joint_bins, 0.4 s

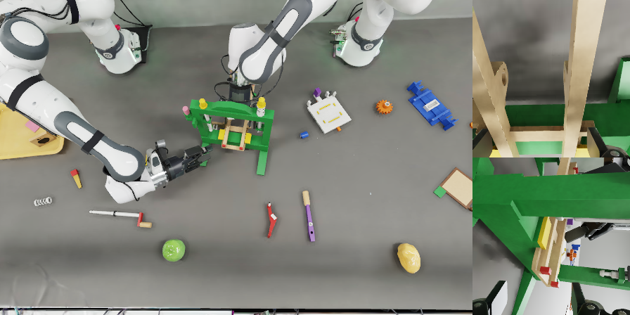R joints -22 64 49 -97 31 120 145, 484 -96 106, -48 84 -26, -13 23 97, 60. L joints -47 24 -12 -121 69 150 72, 370 8 92, 52 -8 -85, 15 99 0, 85. Camera 827 39 1061, -32 -4 -95, 0 100 -4

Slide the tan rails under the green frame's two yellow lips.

128 128 128 128 128 128 128 180 129 130 127 128 125 130 132 255
